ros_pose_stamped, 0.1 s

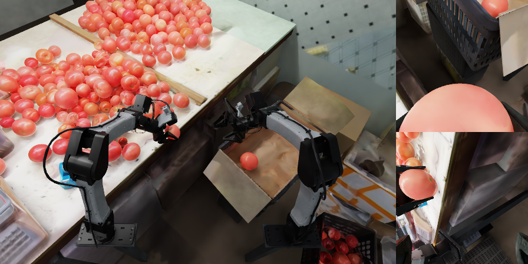R 371 -80 147, 6 80 -59, -15 -58 -80, 88. L 388 114 107, 12 -78 -62, -98 -20 7, 63. Camera -165 27 923, 57 -2 -82, 0 -100 2
right_pose: {position: {x: 0.3712, y: -0.0802, z: 0.1474}, orientation: {x: -0.889, y: 0.082, z: 0.008, w: 0.451}}
right_gripper: {position: 0.0879}
left_pose: {position: {x: 0.3884, y: 0.1142, z: 0.1066}, orientation: {x: 0.708, y: -0.555, z: 0.317, w: 0.301}}
left_gripper: {position: 0.0630}

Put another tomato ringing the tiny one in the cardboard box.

right_pose: {position: {x: 0.3717, y: -0.0516, z: 0.1510}, orientation: {x: -0.855, y: 0.022, z: 0.022, w: 0.518}}
right_gripper: {position: 0.0874}
left_pose: {position: {x: 0.3808, y: 0.0834, z: 0.1248}, orientation: {x: 0.650, y: -0.580, z: 0.358, w: 0.338}}
left_gripper: {position: 0.0610}
